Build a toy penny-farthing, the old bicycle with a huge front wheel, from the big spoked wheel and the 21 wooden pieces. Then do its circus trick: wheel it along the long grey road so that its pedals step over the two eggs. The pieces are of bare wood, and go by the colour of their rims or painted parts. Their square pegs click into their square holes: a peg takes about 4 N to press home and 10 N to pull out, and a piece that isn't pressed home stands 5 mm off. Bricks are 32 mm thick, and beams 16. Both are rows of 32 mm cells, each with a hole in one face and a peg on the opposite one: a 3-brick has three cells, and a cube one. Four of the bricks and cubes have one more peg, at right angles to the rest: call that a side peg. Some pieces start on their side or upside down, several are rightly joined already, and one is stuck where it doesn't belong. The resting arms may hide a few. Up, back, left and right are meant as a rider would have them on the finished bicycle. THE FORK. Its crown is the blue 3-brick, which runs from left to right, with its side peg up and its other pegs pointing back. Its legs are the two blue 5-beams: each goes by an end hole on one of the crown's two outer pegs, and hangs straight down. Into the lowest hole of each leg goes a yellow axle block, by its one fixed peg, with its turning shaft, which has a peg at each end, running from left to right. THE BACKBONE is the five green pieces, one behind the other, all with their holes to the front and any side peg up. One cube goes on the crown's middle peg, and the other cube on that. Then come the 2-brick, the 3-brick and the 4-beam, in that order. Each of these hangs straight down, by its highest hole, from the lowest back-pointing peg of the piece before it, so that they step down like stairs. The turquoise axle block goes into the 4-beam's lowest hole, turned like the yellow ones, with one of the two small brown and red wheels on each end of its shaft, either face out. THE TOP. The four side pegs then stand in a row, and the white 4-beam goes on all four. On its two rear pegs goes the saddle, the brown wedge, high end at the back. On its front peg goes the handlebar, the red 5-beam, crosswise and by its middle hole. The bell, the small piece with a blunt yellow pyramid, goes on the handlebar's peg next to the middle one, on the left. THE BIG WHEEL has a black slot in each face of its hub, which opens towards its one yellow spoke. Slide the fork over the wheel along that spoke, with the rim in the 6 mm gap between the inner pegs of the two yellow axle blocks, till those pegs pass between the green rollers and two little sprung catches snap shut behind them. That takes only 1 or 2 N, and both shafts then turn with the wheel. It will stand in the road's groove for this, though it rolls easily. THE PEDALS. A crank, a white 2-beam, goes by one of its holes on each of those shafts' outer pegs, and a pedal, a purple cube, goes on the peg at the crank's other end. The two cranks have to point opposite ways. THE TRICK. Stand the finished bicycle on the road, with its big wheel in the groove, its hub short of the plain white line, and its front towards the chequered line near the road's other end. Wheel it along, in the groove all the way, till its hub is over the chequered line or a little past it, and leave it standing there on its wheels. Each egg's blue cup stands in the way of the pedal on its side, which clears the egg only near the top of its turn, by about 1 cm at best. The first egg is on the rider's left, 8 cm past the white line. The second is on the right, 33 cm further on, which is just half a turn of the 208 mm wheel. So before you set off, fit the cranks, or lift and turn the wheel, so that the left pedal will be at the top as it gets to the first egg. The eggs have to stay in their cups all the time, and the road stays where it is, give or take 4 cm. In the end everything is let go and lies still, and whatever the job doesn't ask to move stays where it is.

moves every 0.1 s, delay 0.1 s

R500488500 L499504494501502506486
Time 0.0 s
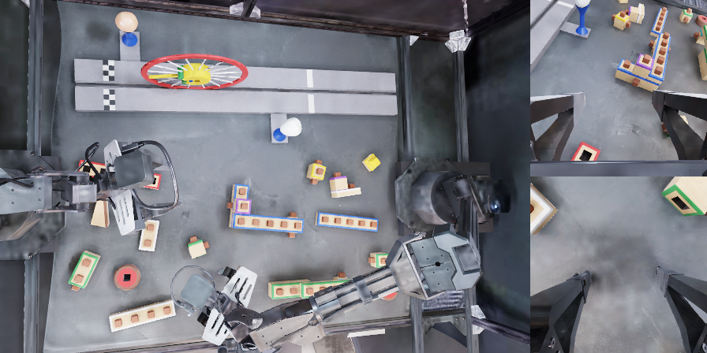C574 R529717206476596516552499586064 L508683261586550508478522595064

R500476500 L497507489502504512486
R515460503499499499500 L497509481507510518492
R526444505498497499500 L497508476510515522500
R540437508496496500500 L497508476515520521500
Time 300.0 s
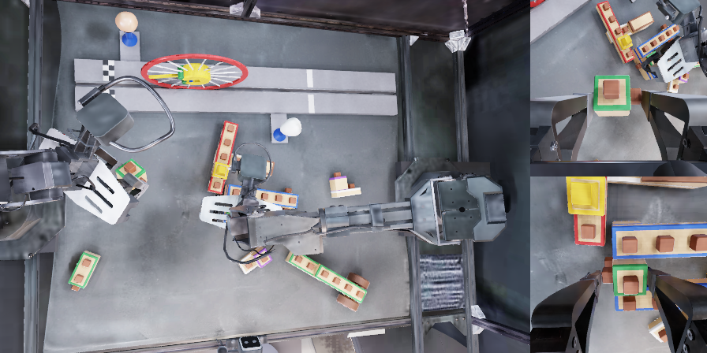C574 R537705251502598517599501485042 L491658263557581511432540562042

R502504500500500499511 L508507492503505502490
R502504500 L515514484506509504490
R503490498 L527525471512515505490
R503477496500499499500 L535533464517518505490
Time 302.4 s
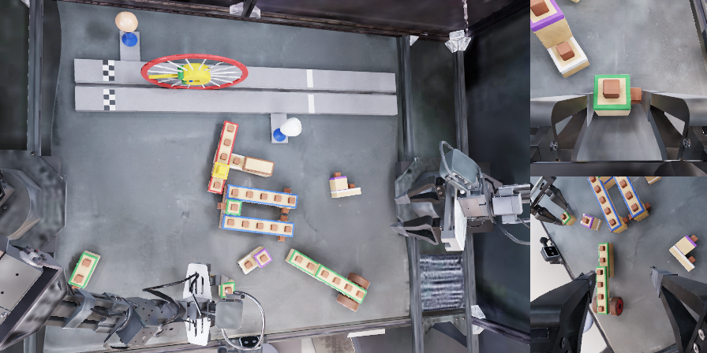C574 R604658247439579494549543576053 L537714205571570500499500600042

R498508498 L498501504
R499505499 L498501504
R499503499 L498501504
L498501504
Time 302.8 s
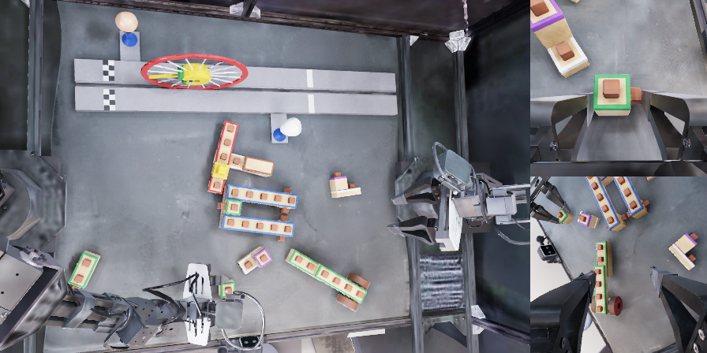C574 R604660247441581493549542576053 L537714205571570500499500600042

L498501504
L498501504
L498501504
R493504497503494496500 L498501504500499501514
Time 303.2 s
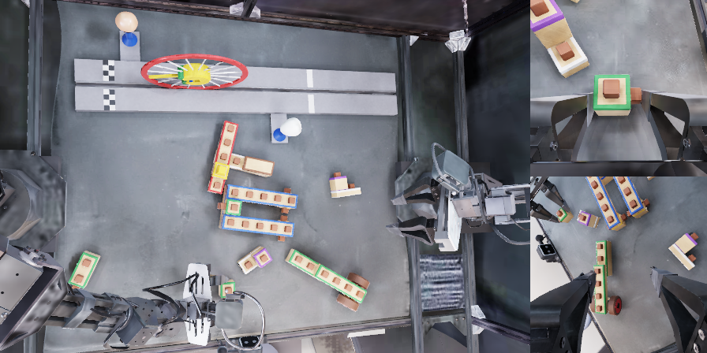C574 R604660247442581493549542576053 L537714205571570500499500600042

R487508493507488492500 L498500504500499501512
R477510487511479488500 L498500503500499500510
R470511483514473486500 L500495504
R465514480514469485500 L491487504
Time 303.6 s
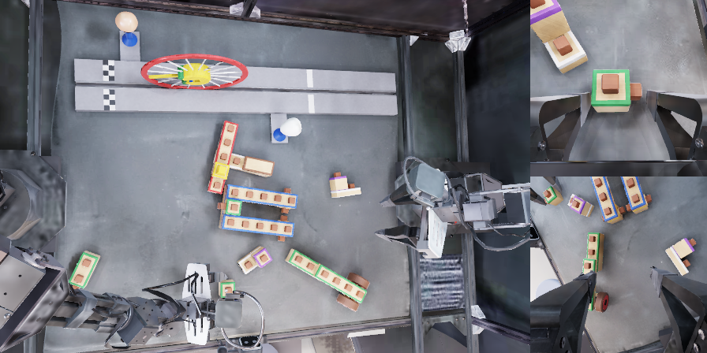C574 R600664245450587493541531586053 L537715204570571500499500600053

R462515479514467485500 L482479503
R460516479513466487500 L463473501496492500500
R459517477512465488500 L447474500493484501500
R458517476510464490500 L434481503491476503500
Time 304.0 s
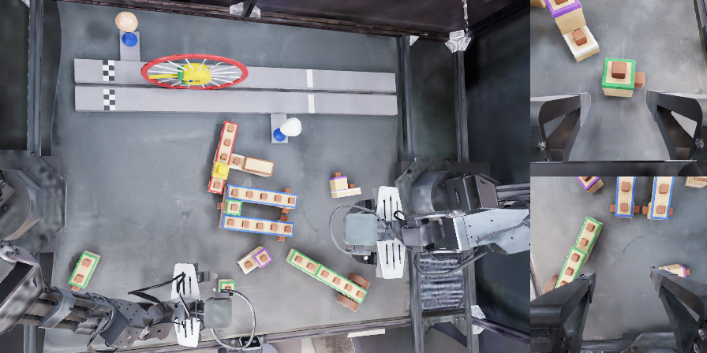C574 R586673237475597494500506600053 L529710206570571504492502600053

R457517476509463491500 L428489506490471504500
R456516475507463493500 L427493508490469506500
R456516474506463494500 L426494509491469507500
R455515474505463495500 L426495510492468508500
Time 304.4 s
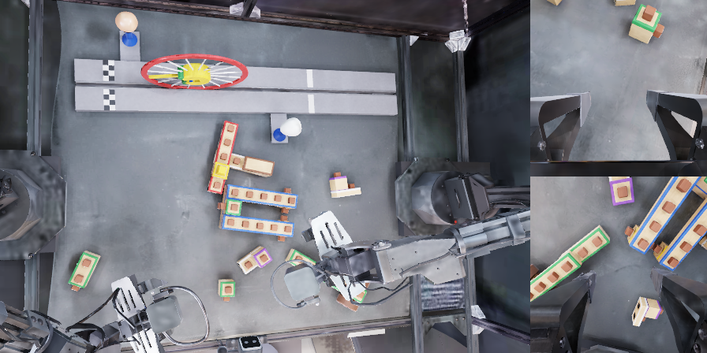C574 R571682229490599497453498588053 L504705206563576518458513590053

R453515473504462496500 L425496510494467510500
R452514472503461498500 L427498512497467512500
R452514472502461499500 L430497513500466513500
R452513472501462501500 L440498511501470512500
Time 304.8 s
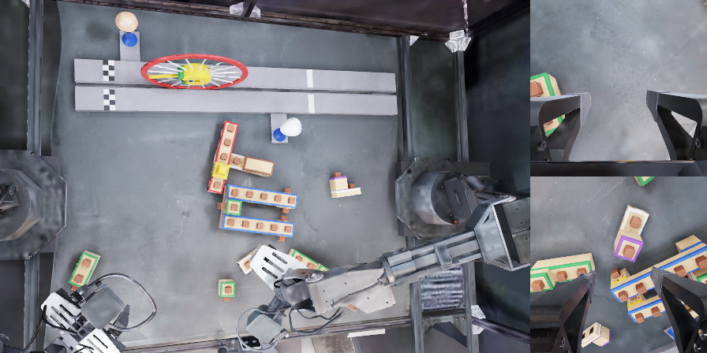C574 R555693220499600500416499554053 L478704209542584535424511565053

R454512472500463502500 L448499509503474511500
R459510475499468503500 L469505508502484507500
R464508477499472504500 L486512509502492504500
R477507483499483504500 L496511506501497502500
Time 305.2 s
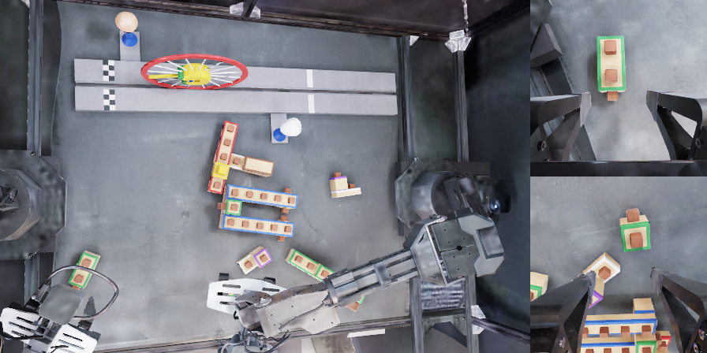C574 R540703211501600501401500512053 L463705211522587544409501542053

R486505488499491504500 L498507506
R493496493499497503500 L499504505
R495487495498499503500 L499503505
R496481495498500504500 L499503505
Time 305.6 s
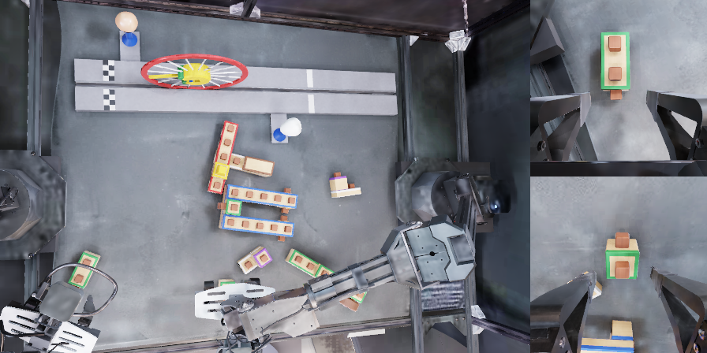C574 R536711209501600502400501500053 L462706211520587544409500541053

R496481495498500504500 L499503506
R497481495498500503500 L500502504
R498480496499500503500 L500501502
R498482496499500503500
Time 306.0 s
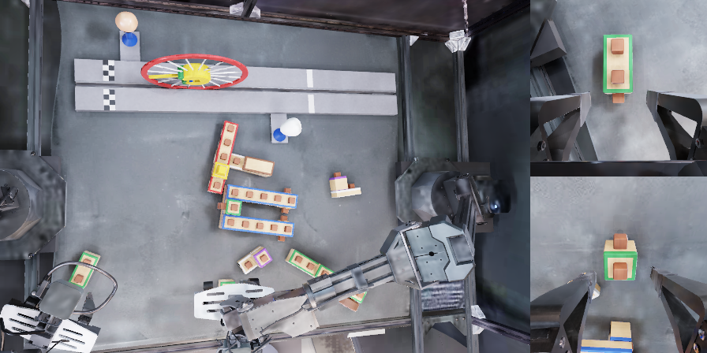C574 R536711209500600501400500500053 L462707212520587545408500540053

R497483496498500503500
R498487496
R499492498
R499497499
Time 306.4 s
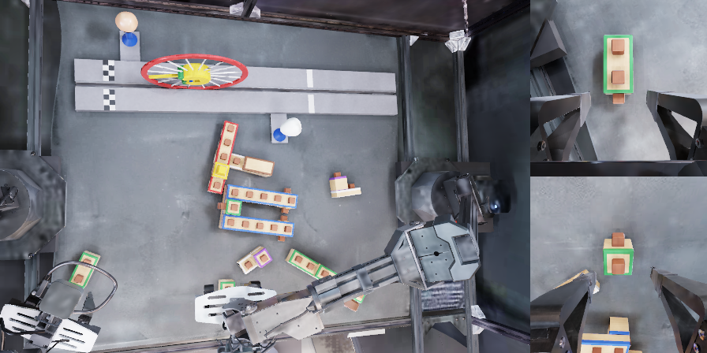C574 R535707208498600500400498500053 L462707212520587546408500540053

hold
hold
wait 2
R502512500501501499500 L503508504
R503522498501502499500 L505516509
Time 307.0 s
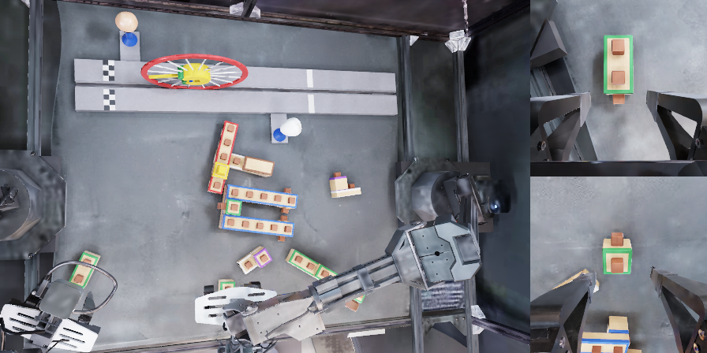C574 R535706207498600500400498500053 L462707213519587546408499540053

R505530497 L507520511
R508535497501502497500 L506520510500500499500
R507530500501502496500 L504513506
R506524502502501496500 L502506502
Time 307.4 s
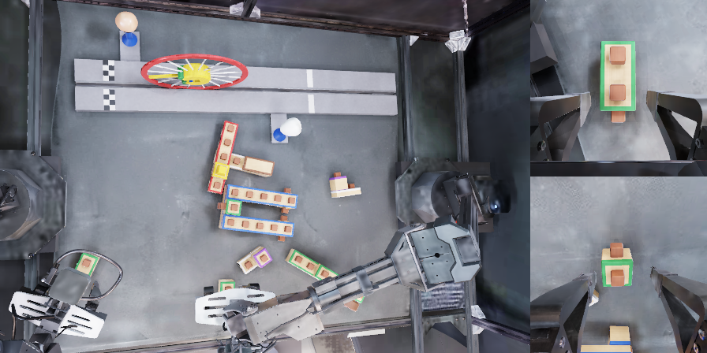C574 R535710206496600499400496501053 L464714216520587546408500539053

R506519503502501497500
R505517503502501497500
R506516503501500497500
R505515502501500497500
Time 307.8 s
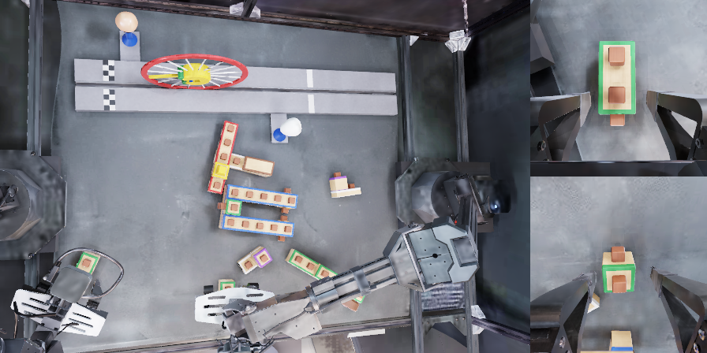C574 R535712206496600499400497502053 L464714217520586546408500540053

R504512502
R503508501
R502504501500500499460 L500500500499500500460
R501501501500500500460 L500500500499500500460
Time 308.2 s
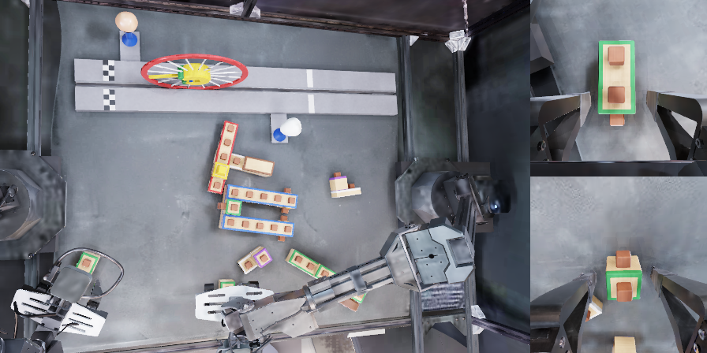C574 R536715206498600500400498502053 L464714217520587546408500540053

R500500500500500500461 L500500500500500500461
R500500500500500500471 L500499499500500500470
R500500500500500500471 L500499500500500500470
R500500500500500500471 L500499500500500500470
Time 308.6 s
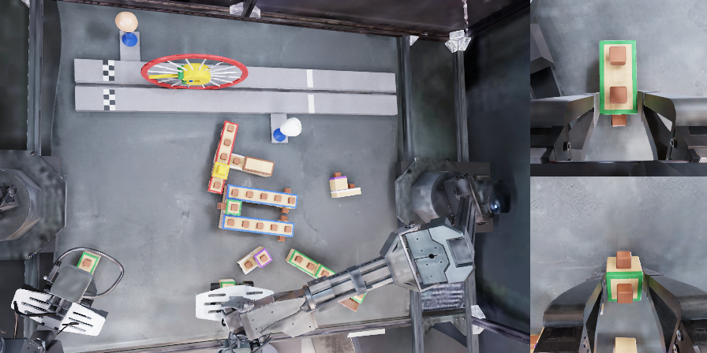C574 R537716206499600500400499502030 L464715217520587546408500540031

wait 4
R500487501
R500475501500501500490
R500463513500515500490
R497454525500528501490
R496456535499537502490
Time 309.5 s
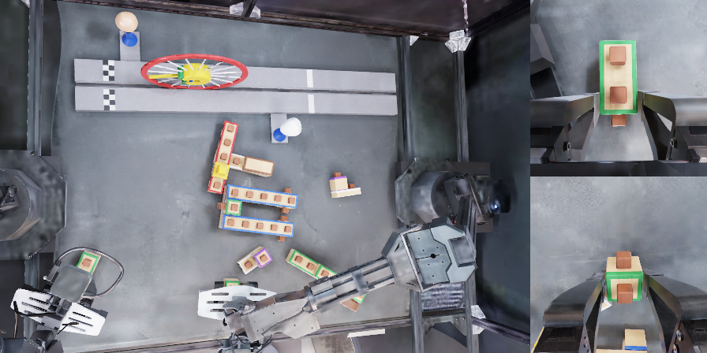C574 R539712208503600502401502512030 L464714217520587546408500540031

R494463542499540503490
R496469545500541503490
R499473542500540502490
R501474541500540502490
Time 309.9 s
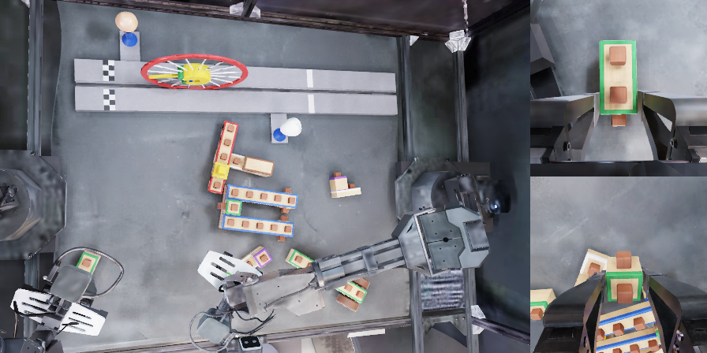C574 R538704219502600501415501553030 L464714217520587546408500540031

R501474540500539502490
R500474542500540502490
R500474541500540503490
R501475541500539503490
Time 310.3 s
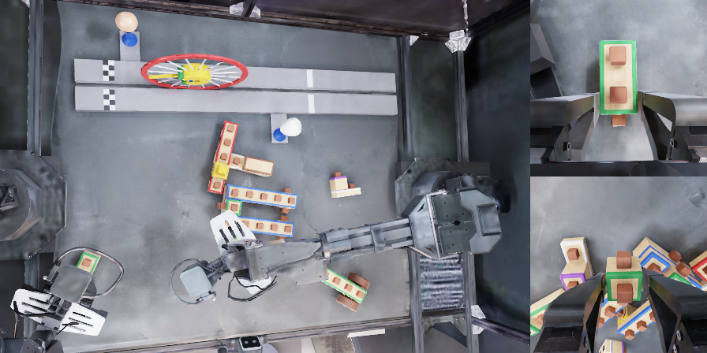C574 R538699232503600501451500587030 L464714217520587546408500540031

R501476540500538503490
R501481536500534503490
R501486532500529503490
R500498521500518503490
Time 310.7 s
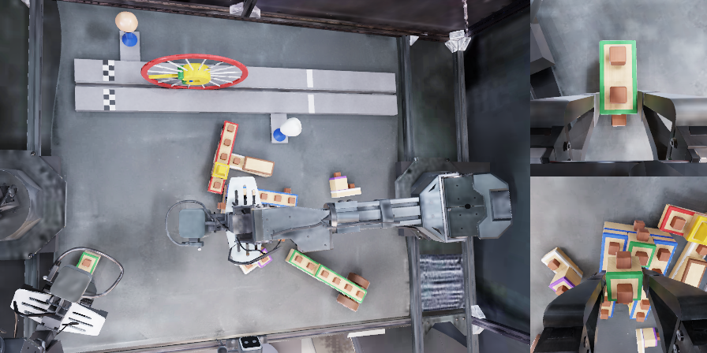C574 R539694246503600501501499600030 L464714217520587546408500540031

R499506512500509503490
R498503506500504503490
R498497504500502502490
R498494503
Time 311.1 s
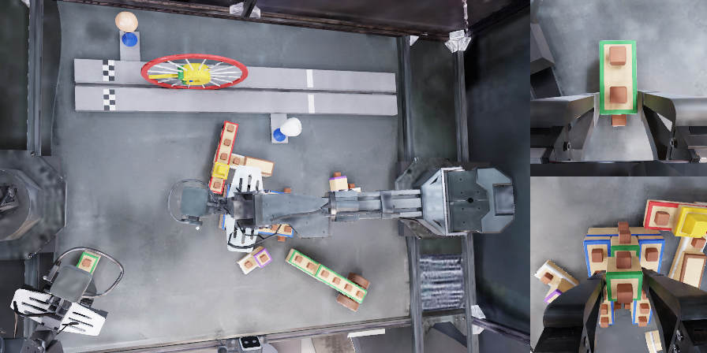C574 R539697249502600500513500599030 L464714217520587546408500540031

R498494503
R498494503
R498494503
R498494503
R498494503
R498494503
R498495502
R498497501
R499498501
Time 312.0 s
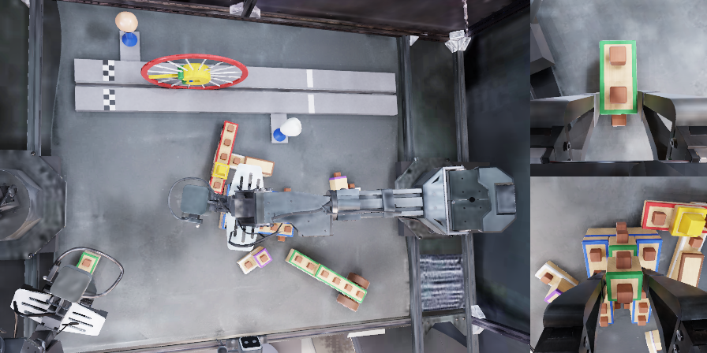C574 R539696250501600500514500599030 L464714217520587546408500540031

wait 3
R498501500
R497502500
R498503500
R499504500
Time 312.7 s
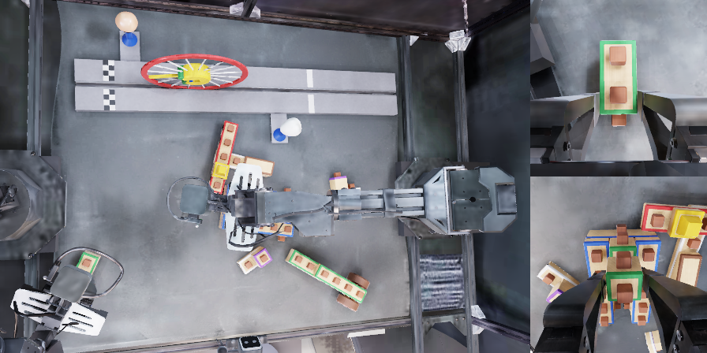C574 R538695250500600500514500599030 L464714217520587546408500540031

R500505500
R500505500
R501507500
R501509500
R502510500
R503512500
